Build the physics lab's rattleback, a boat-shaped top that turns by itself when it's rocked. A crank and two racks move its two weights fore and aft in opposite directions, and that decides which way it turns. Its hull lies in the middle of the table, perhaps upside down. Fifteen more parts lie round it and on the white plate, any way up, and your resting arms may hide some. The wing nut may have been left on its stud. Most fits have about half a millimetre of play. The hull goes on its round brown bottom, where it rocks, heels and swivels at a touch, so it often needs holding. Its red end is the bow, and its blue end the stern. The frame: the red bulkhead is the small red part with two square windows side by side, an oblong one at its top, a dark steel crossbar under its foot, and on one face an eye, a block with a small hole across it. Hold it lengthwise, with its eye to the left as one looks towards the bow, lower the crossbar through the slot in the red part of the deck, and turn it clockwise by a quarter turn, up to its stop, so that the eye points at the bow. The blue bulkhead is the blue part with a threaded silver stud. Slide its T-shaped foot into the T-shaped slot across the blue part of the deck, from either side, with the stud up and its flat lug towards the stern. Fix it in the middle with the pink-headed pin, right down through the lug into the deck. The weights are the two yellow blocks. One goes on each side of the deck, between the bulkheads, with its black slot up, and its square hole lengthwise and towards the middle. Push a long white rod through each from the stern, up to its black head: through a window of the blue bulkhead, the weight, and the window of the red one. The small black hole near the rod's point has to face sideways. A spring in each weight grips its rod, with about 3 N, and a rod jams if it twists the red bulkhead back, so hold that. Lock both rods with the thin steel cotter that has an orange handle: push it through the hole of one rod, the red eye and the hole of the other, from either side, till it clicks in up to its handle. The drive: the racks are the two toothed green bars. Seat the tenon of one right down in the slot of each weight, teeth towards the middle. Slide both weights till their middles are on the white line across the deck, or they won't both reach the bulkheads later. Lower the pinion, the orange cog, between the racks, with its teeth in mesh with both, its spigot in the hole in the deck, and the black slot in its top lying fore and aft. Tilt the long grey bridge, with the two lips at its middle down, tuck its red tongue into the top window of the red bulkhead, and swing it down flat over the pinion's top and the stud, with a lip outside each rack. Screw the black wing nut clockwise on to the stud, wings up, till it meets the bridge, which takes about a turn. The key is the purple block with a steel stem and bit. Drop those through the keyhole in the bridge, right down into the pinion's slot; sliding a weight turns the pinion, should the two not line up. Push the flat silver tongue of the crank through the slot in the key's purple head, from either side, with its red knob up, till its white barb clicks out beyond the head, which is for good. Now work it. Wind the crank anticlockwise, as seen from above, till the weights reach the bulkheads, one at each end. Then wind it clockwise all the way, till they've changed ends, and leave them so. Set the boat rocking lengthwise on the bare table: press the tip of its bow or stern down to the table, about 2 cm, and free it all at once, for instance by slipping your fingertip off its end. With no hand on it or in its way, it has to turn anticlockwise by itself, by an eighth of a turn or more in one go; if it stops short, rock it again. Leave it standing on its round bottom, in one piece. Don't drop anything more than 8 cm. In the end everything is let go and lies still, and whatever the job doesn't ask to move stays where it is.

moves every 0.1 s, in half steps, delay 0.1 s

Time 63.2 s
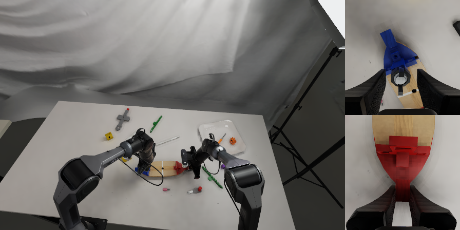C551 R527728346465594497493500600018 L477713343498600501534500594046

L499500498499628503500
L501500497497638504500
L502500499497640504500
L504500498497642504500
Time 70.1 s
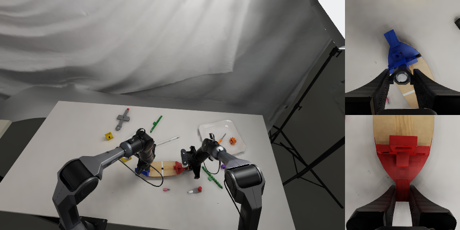C551 R527728346464593497492500600018 L476712341496600500537502593039

L507500505503494496519
L506500504
L505500502
hold
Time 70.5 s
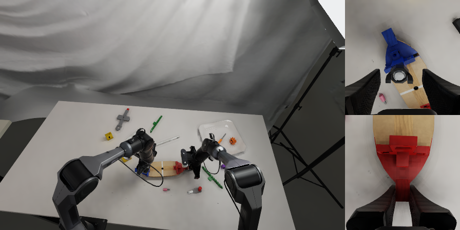C551 R527728346464593497492500600018 L477712342498600501535500594062

hold
L502500499498546501500
L500500500499590503500
L501500502499626503500
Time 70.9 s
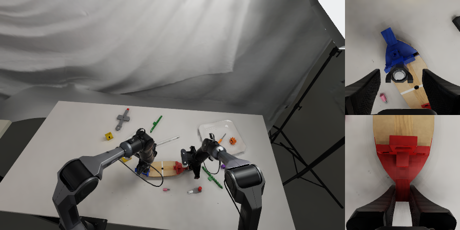C551 R527728346464593497492500600018 L477712342498600501543500590062

L504500503499638503500
L504500503499642503500
L505498502499644503500
L504498503499644503500
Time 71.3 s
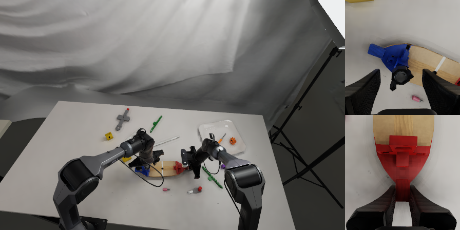C551 R527728346464593497492500600018 L477712342498600501593502538062

L504498505499644503500
L504498503499644503500
L504498503499644503500
L504498500497642504500
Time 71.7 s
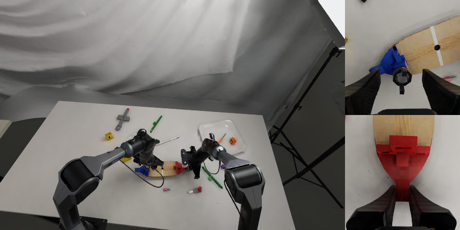C551 R527728346464593497492500600018 L478712342498600501592502461062

L503498501497642504500
L502498499497644504500
L501498497497644504500
L500498496495644504500
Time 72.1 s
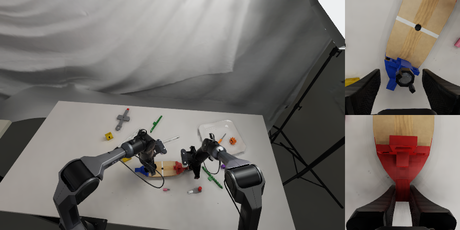C551 R527728346464593497492500600018 L478712343498600501537502407062

L500498496496642506500
L497498495497598504500
L497498495497554504500
L495498494499518503500
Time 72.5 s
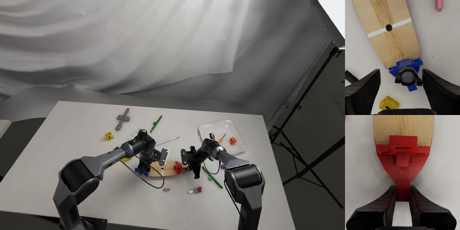C551 R527728346464593497492500600018 L479712343498600501471500404062

L495498494499506503500
L495498494
L496496495
L496496495
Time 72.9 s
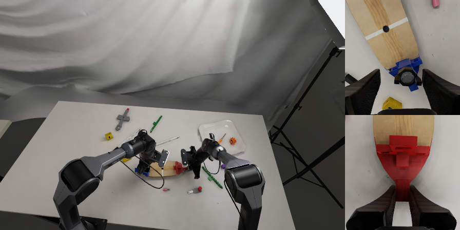C551 R527728346464593497492500600018 L479712342498600501468500405062

L496498497
L497498499
hold
hold
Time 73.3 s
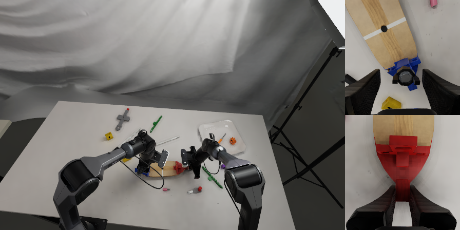C551 R527728346464593497492500600018 L479712342498600500467499406062

L494500501500512500489
L490500503500522500488
L492500502500520500467
L495500504500512500473
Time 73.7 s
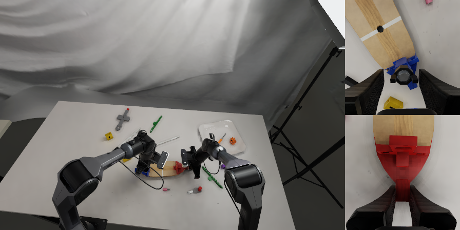C551 R527728346464593497492500600018 L478712341497600500460499408045

L498500505502502499486
L499500507501500497490
L499500507501498497490
L499500507501498497491
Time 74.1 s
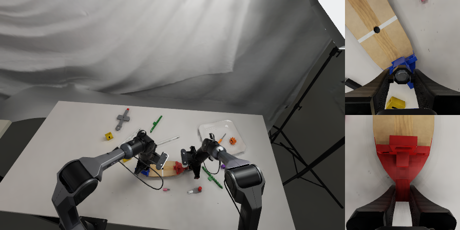C551 R527728346464593497493500600018 L477712341497600500456498410035

L499500507
L498500505
L497500504
hold
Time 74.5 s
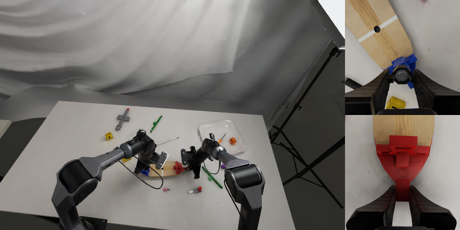C551 R527728346464593497493501600018 L477712341497600499457498410035

hold
L501498502
L501496502
L501496502500454500490
L500496500502406499490
L501496502501368497490
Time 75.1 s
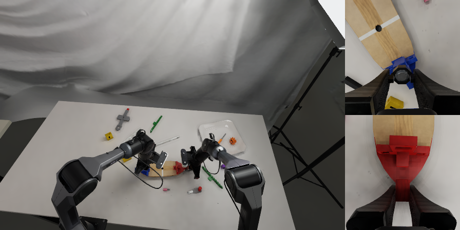C551 R527728346464593497493501600018 L477712341498600499467499406035

L501496502501356497490
L501496502501354497490
L503498501501352497490
L503498501501352497490
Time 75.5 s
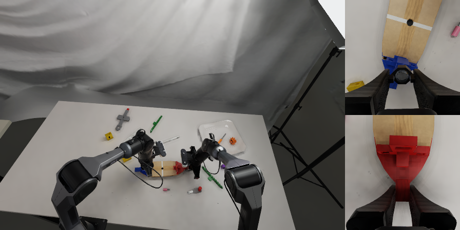C551 R527728346464593497493501600018 L477711342499600500542501409035

L503498501501352497490
L503500501499352498490
L503500501499352498490
L504500500499352498490
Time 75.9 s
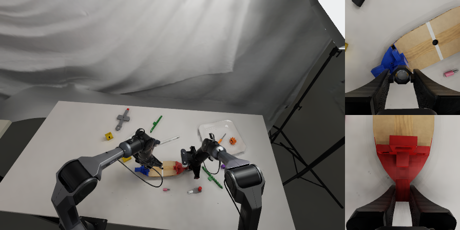C551 R527728346464593497493501600018 L477711342499600501595501469035

L504502500499352498490
L504502500501354497490
L505502502501354497490
L504502500501354497490
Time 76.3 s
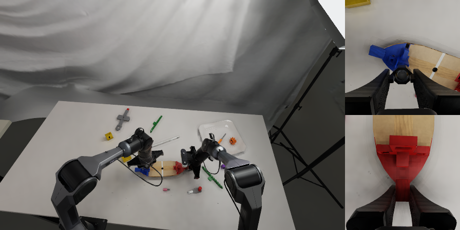C551 R527728346464593497493501600018 L477711342499600501587500549035

L504502498499354498490
L502498499500400500490
L504492498500448500490
L502494499501484502490
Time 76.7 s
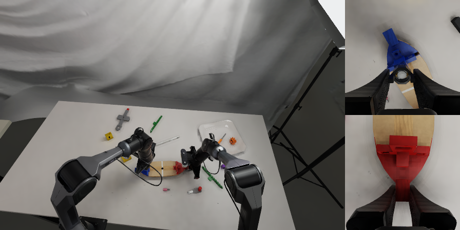C551 R527728346464593497493501600018 L477710342499600500535500594035

L503494501
L504494500
L504494500
L506494499
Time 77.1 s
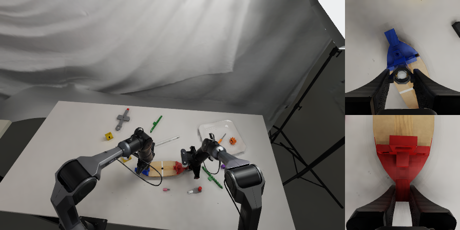C551 R527728346464593497493501600018 L476710342499600501532500595035

L506494499
L504494500
L504496498
L503498496
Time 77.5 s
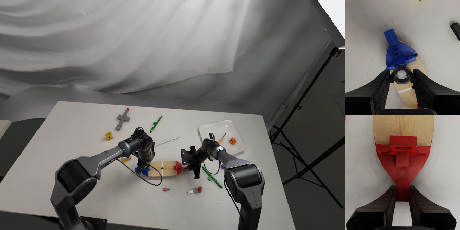C551 R527728346464593497493501600018 L477710343499600501531499595035

hold
hold
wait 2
L499484498
L499466498
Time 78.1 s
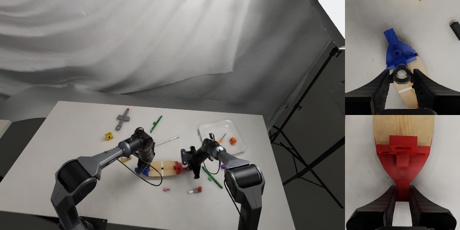C551 R527728346464593497493500600018 L477710343498600501531499595035

L488462486501508497490
L477466476502516495490
L456490461503528496490
L440514449501534497490
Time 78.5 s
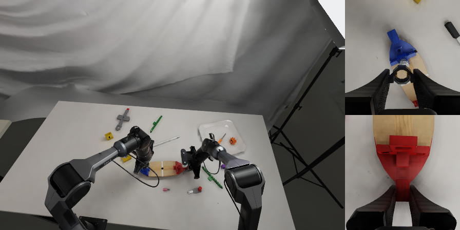C551 R527728346464593497493500600018 L475703340500600503536497593035

L434536448501536497490
L437546453501536497490
L452542466501528497490
L453544467499528498490
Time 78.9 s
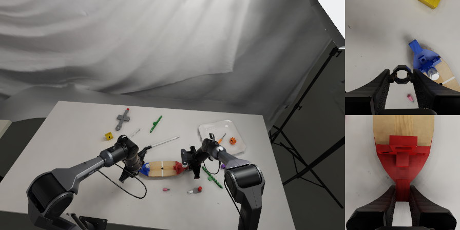C551 R527728346464593497493500600018 L464707331500600502553498584035

L452550466500528500490
L454550465500526500490
L454552460498526501490
L455550462499524498490
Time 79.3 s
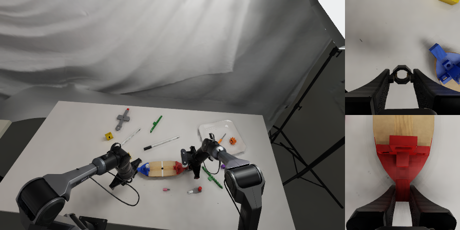C551 R527728346464593497493500600018 L456713325499600501565499576035

L458548465499522498490
L470536475499516498490
L482534486499510498490
L489536492
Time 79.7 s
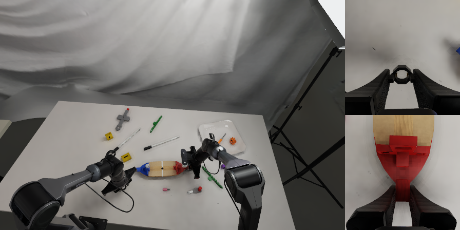C551 R527728346464593497493500600018 L450720319499600500574501568035

L492538493501504497490
L492538493
L492536493
L492532493
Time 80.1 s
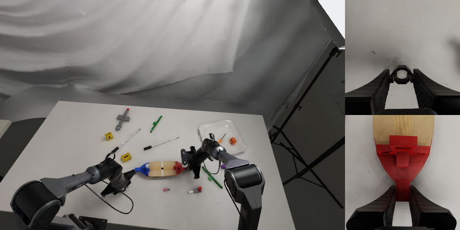C551 R527728346464593497493500600018 L449723319500600501576499565035

L494532492498500501490
L493532490
L491532491496502502490
L492524493
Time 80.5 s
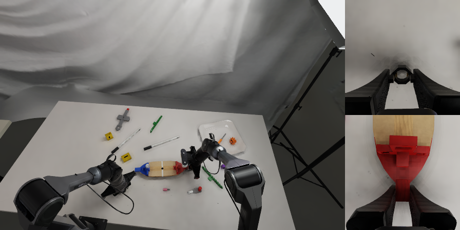C551 R527728346464593497493500600018 L449726318500600502576499565035

L493518495
L495514494
L495514494
L495514494
L495514494
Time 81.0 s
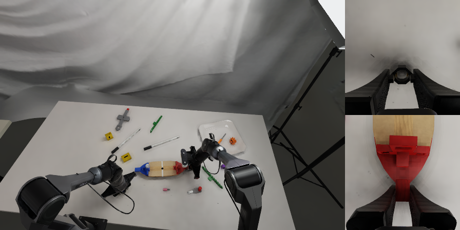C551 R527728346464593497493500600018 L449727318500600501576499565035

L496510495
L496506497
L497504499
hold
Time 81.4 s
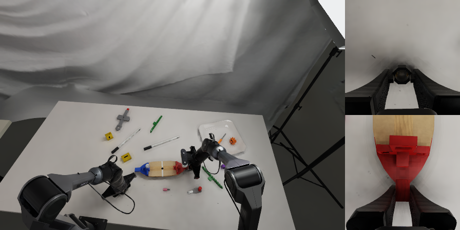C551 R527728346464593497493500600018 L448729317500600500577500564035

R501498497500502500490 L497502499500498500514
R502498495498506501490 L499502498500498500514
R501500488498512501490 L497484499500498500510
R501500479498518501490 L500462500
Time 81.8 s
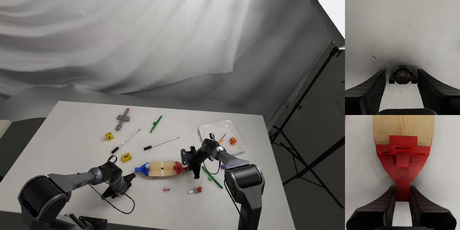C551 R527728346464593497494501600018 L448729317500600500576500565047

R500500473500526500490 L500444504503504501500
R498500470500530500490 L503430510504506500500
R497500466500534500490 L502442528514516502509
R497500466499536503490 L500456540524524504509
